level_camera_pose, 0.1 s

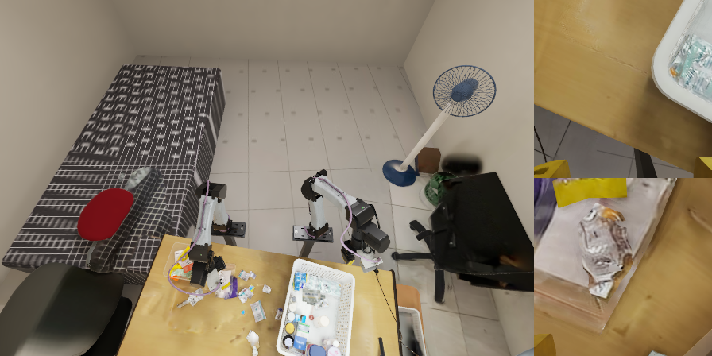R -244 1182 253, 3 100 -7, -88 0 -47, 73. L 352 1005 263, 11 91 -40, -96 0 -28, 55. Camera 1269, 0 84 54, 100 0 0
R439796313503600493412500453073 L588751316511591460404500472055

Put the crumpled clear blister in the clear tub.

R440797313503600494410500455074 L588751316511591459404500472055
